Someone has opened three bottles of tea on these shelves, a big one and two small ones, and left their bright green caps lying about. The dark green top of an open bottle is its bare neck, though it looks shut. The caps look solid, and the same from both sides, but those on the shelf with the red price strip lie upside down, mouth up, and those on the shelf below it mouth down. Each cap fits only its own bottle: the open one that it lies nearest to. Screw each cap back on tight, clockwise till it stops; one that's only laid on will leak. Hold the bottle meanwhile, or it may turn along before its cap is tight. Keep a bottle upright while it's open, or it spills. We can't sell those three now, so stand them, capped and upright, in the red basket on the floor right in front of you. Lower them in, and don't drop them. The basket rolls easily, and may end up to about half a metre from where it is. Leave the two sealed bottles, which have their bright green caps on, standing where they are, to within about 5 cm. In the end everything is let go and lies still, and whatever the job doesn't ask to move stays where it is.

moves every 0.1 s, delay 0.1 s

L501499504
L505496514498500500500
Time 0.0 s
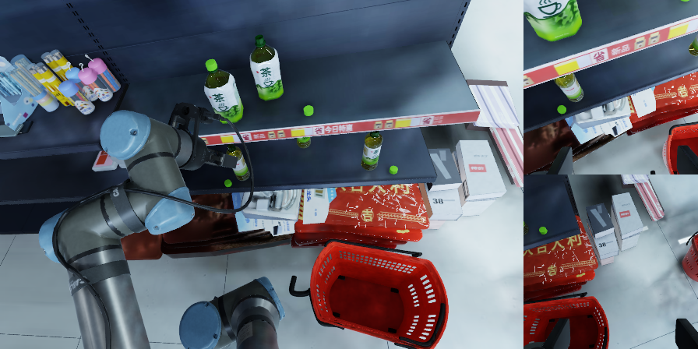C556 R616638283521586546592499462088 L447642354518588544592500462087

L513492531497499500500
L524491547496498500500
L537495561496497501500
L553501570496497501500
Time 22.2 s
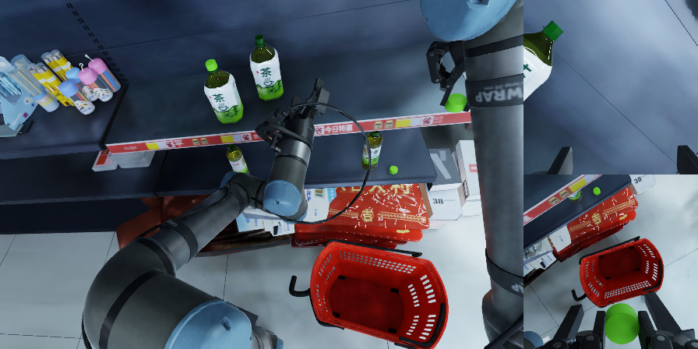C556 R565600337500600499584500445031 L506625392525493597569432477087

L464514537500488530500
L465514534498489528500
L465513531498491526500
L467512528497492524500
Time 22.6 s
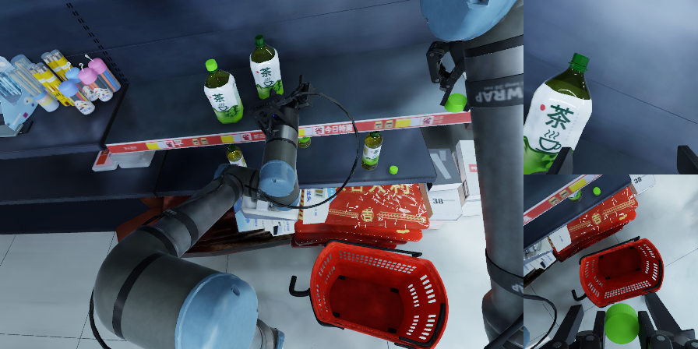C556 R565600337500600499584500445031 L493630405512501599592463489087

L469511525497493522500
L473510521497494519500
L476508517497495516500
L481507514497496513500
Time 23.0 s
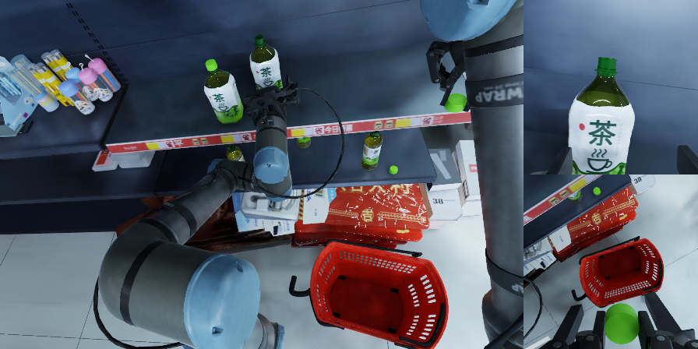C556 R565600337500600499584500445031 L482634413502506600599489498087

L486505510498497510500
L491503507499498506500
L496501503
L498500502
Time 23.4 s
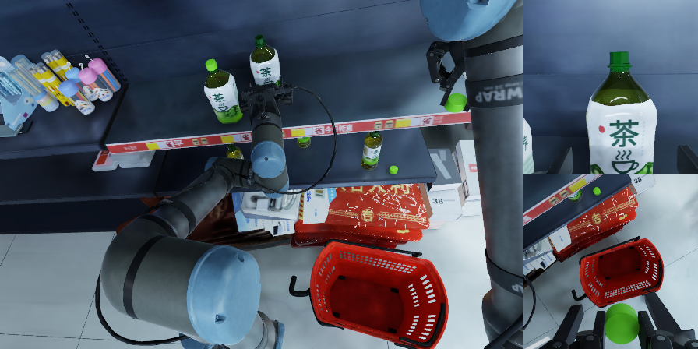C556 R565600337500600499584500445031 L477636417498508600600500502087

hold
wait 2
L500502517
L500508547
L500511558
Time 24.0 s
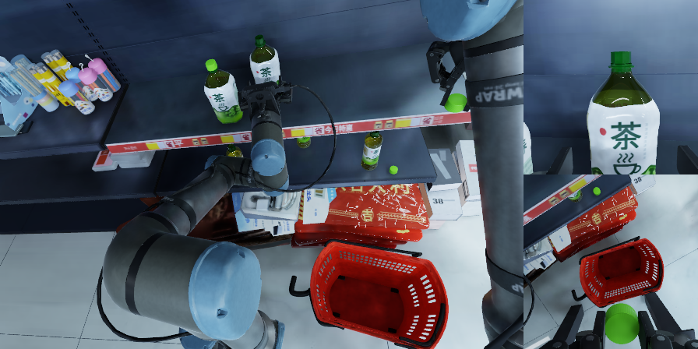C556 R565600337500600499584500445031 L477636421498509600600500502087

L500509537
L500503510
hold
hold
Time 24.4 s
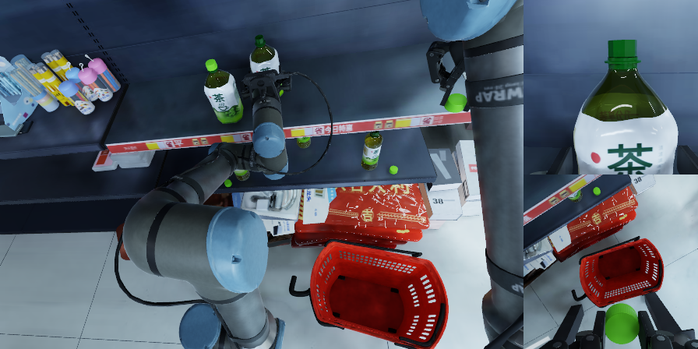C556 R565600337500600499584500445031 L477639432498509600600500502087

hold
L500500502
L499500503
L499500506
L499500507
L500501508
L500501507
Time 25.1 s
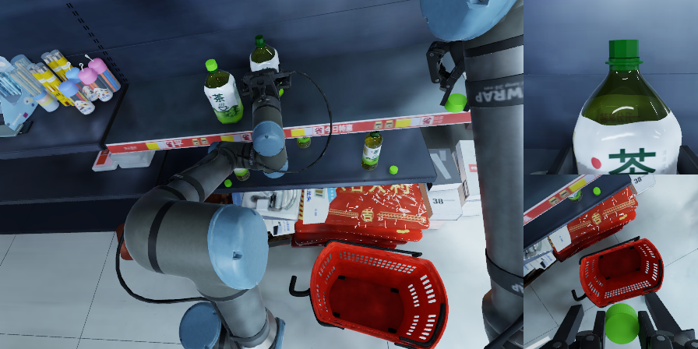C556 R565600337500600499584500445031 L477639434498508600600500502087

L500501508
L500501508
L500501505
L499501505
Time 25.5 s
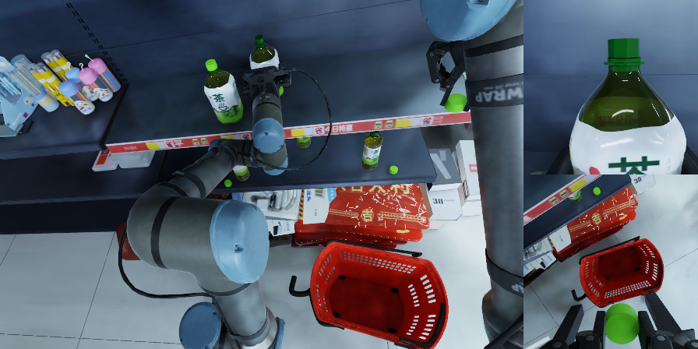C556 R565600337500600499584500445031 L477639436498508600600500502087

L499500505
L499501506
L500501505
L500501505
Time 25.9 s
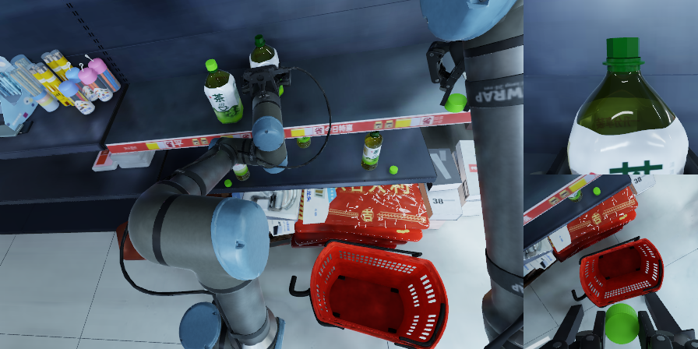C556 R565600337500600499584500445031 L477639438498508600600500502087

L499500504
L499501504
L499501504
L499501504
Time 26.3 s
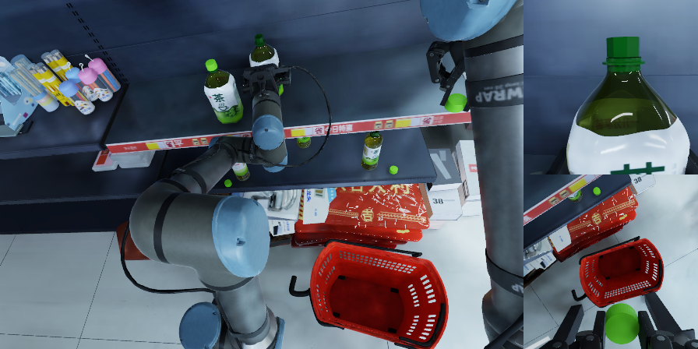C556 R565600337500600499584500445031 L477639439498508600600500502087

L500501504
L500501504
L500501504
L500501502
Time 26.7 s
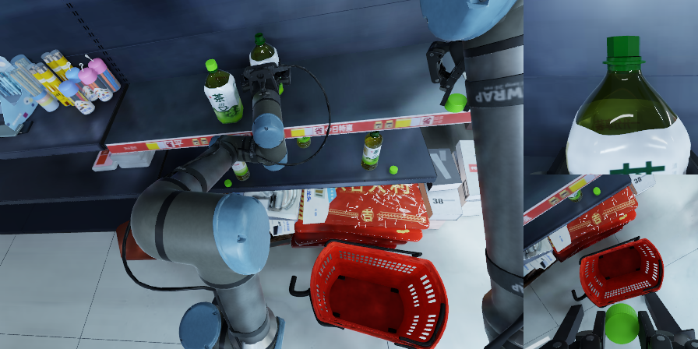C556 R565600337500600499584500445031 L477639440498508600600500502087

L499501503
L500501503
L500501504
L500501504
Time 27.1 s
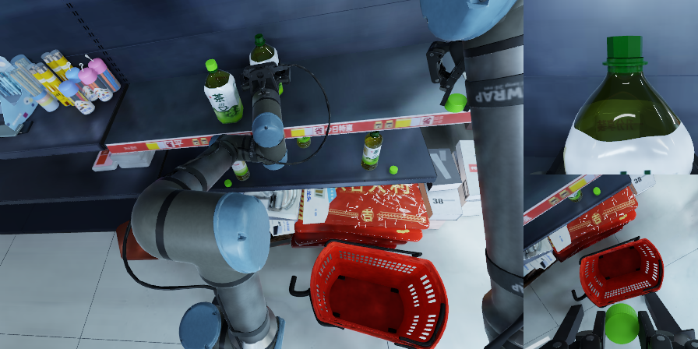C556 R565600337500600499584500445031 L477639441498508600600500502087

L500501504
L500501503
hold
hold
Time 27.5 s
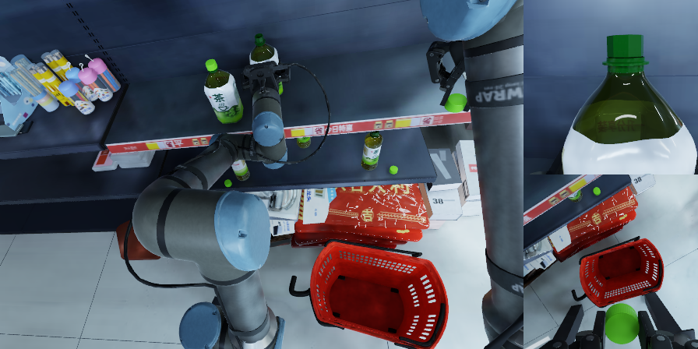C556 R565600337500600499584500445031 L477640442498509600600500502087

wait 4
L500500500500500500460
L500500500500500500460
L500500500500500500460
L500500500500500500460
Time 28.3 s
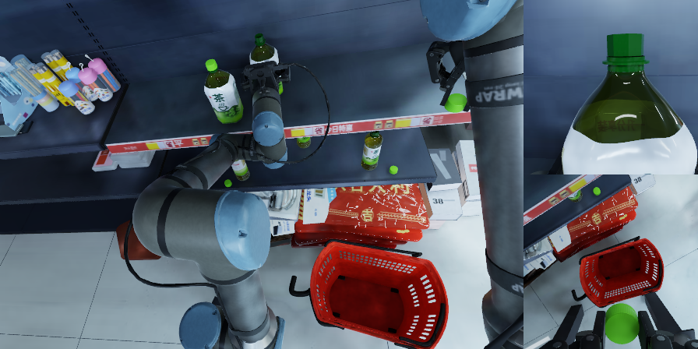C556 R565600337500600499584500445031 L477640442498509600600500502085

L500495500500500500460
L500489500500500500460
L500484499
L500479498
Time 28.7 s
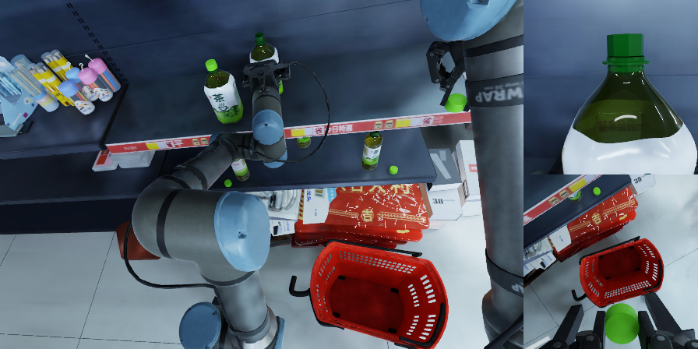C556 R565600337500600499584500445031 L477639442498510600600501502085

L500485498
L500490499
L500495499
L500495499
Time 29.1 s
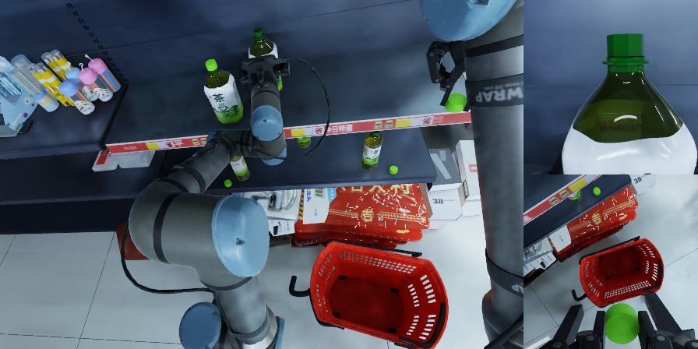C556 R565600337500600499584500445031 L477635442498510600600501502085

L500495499
L500495499
L500495499
L500497499
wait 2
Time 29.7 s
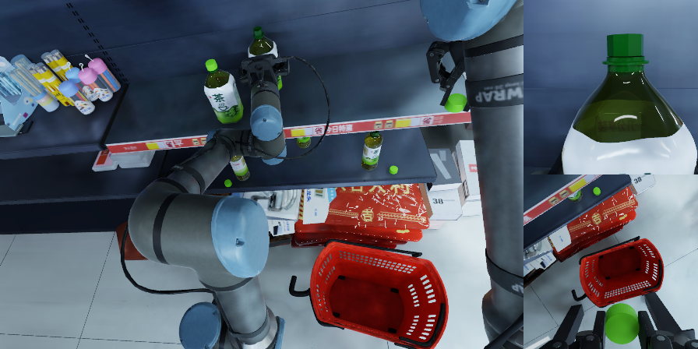C556 R565600337500600499584500445031 L477634442498509600600500502085

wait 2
L515499493500503500490
L554496472500510500490
L605492438500521500490
L645490400500531500490
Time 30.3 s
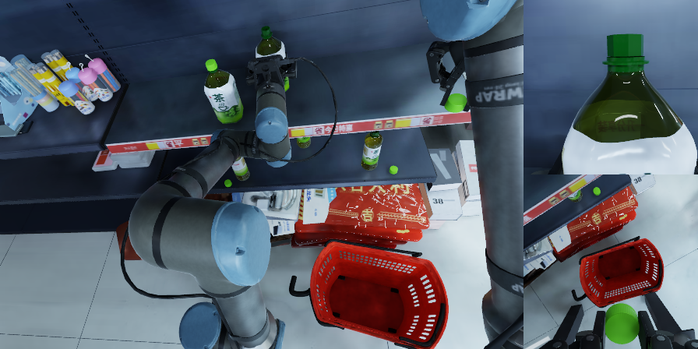C556 R565600337500600499584500445031 L489633436505508600600500495085

L600494426500523500490
L603494406500526500490
L607494378500530500490
L597495389500527500490
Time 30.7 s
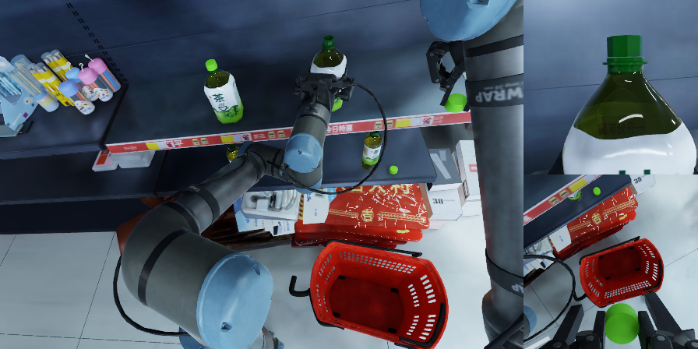C556 R565600337500600499584500445031 L531630402538508592592500462085

L573496390500524500490
L562498384500524500490
L556498395500523500490
L532499424500516500490
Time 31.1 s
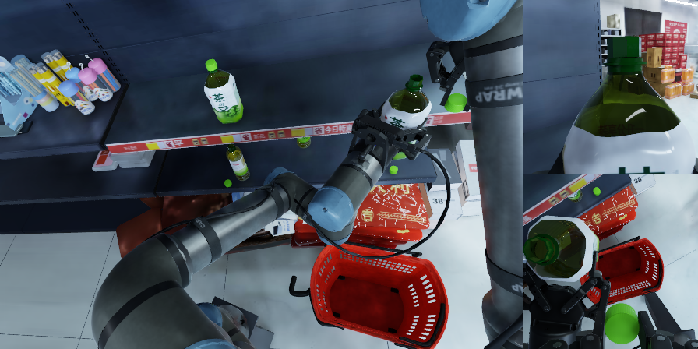C556 R565600337500600499584500445031 L561628357568507573573500432085

L518500450500510500490
L516501456500509500490
L503501491
L500502500
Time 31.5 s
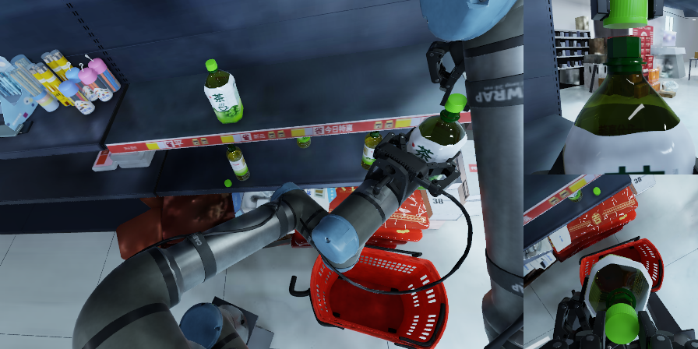C556 R565600337500600499584500445031 L568627339576507564564500423085

L500502501
L500502501
L500502501
L500502501
L500502501
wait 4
R499502499
R498504498
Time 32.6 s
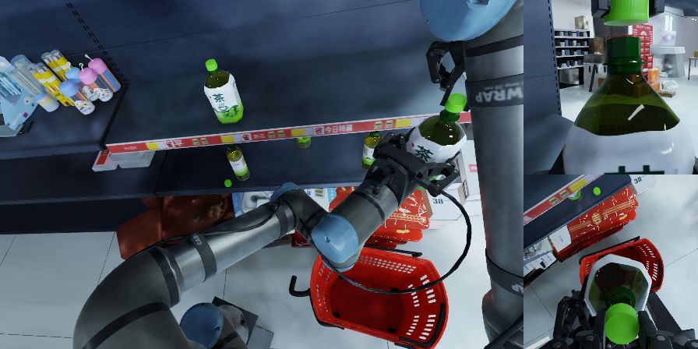C556 R565600337500600499584500445031 L568627340576507564564500423085

R497505497
R498502498
R499502499
R499503499
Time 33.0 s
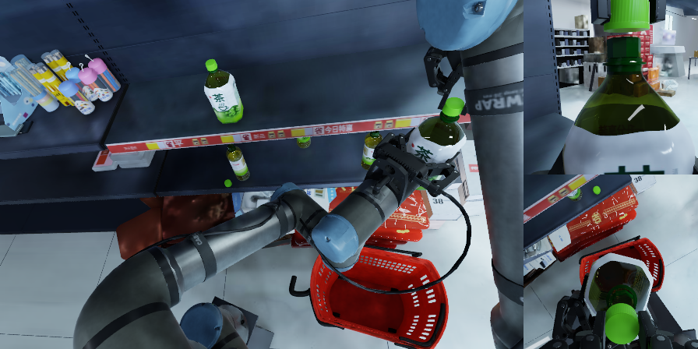C556 R564602337500600500584500445031 L568628340576508564564500423085

R499504499
R499504499 L500498499
R499503500 L500498499
R500502499
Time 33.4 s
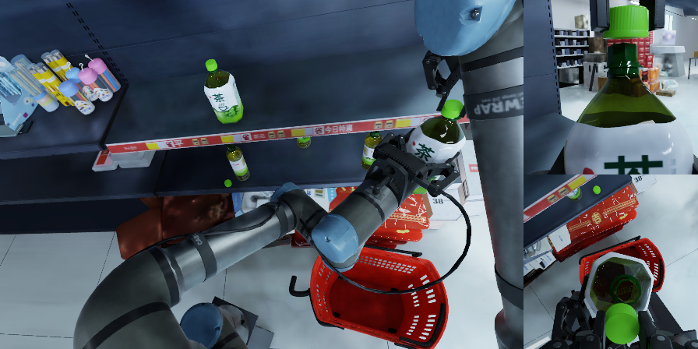C556 R564603337500600499584500445031 L568628340576508564564500423085

hold
R500501499
R500502499
R500503499
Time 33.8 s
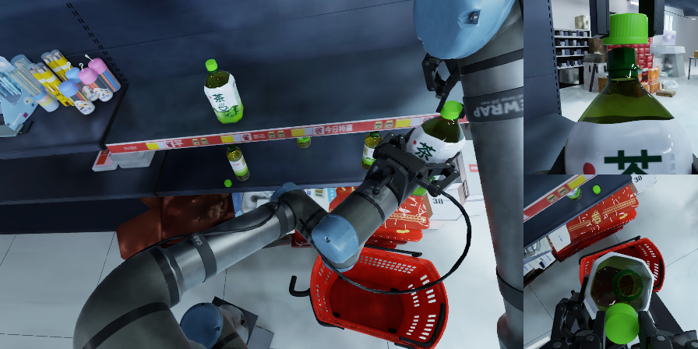C556 R564604337500600499584500445031 L568628339576507564564500423085

R500502499
R499502499
R499501499
R500502500
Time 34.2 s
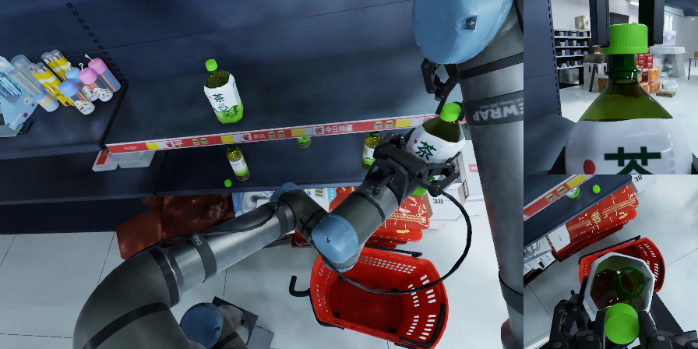C556 R564605337500600499584500445031 L568627339576507564564500423085

R500501500
R500501499
R500500499501523500490
R500500499501546500490
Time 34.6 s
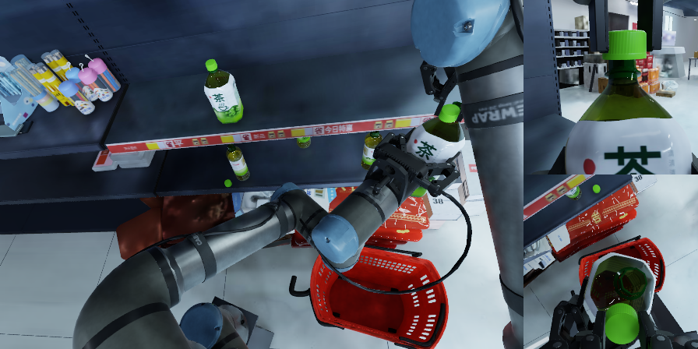C556 R564606337500600499582500443031 L568627339576507564564500423085

R500500499500563500490
R500500499500563500490
R500500499500563499490
R500499499500563499490
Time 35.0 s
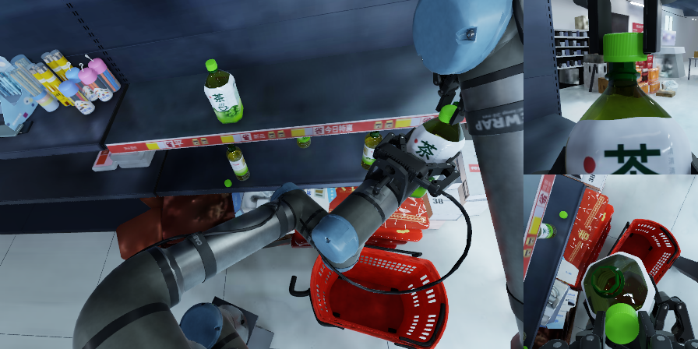C556 R564606337500600500521500402031 L568627339576507564564500423085

R499499499500539500490
R499499500500516500490
hold
hold
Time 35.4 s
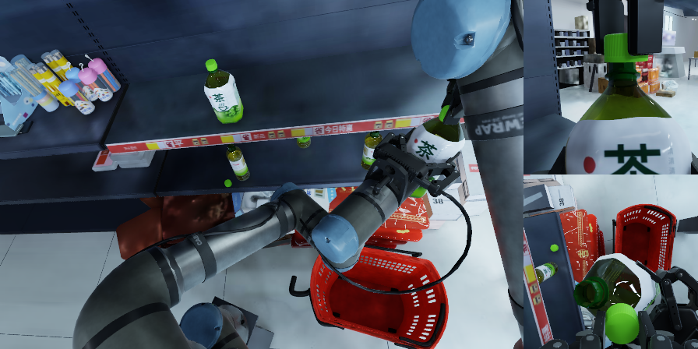C556 R564606337500600500477500403031 L568627339576507564564500423085

hold
hold
R500500500500523500490
R500500500500546500490
R500501500500562500490
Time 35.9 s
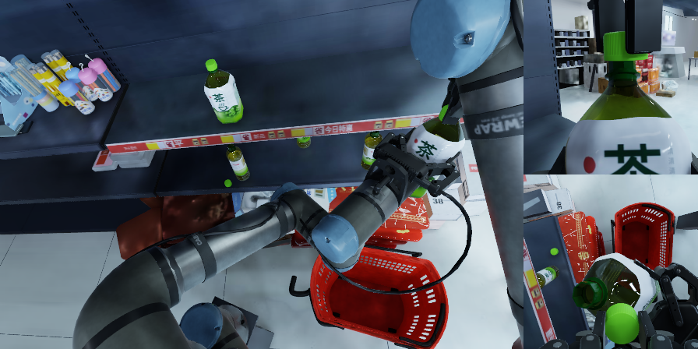C556 R564606337500600500462500407031 L568627339576507564564500423085

R500500499501562500490
R501500500501562500490
R501500500501562500490
R501500500500539500490
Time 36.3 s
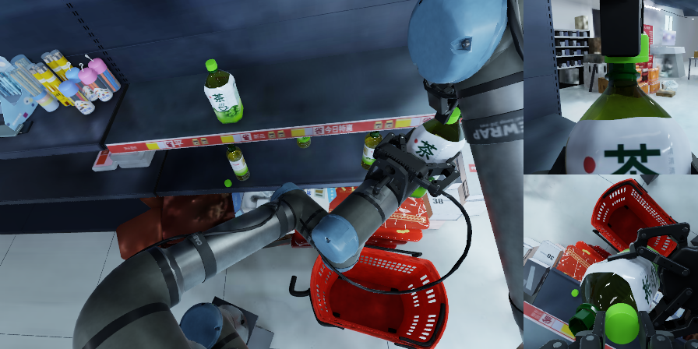C556 R564606337500600500407500463031 L568627339576507564564500423085

R500500499500516500490
hold
hold
hold
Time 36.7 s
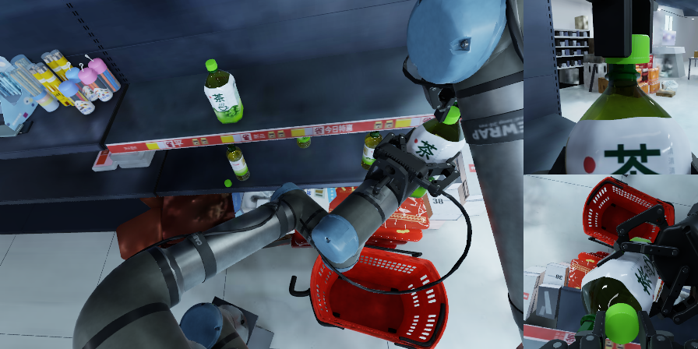C556 R564606337500600500401500487031 L568627339576507564564500423085

hold
R500497500
R500494500
R500493500
R500495501
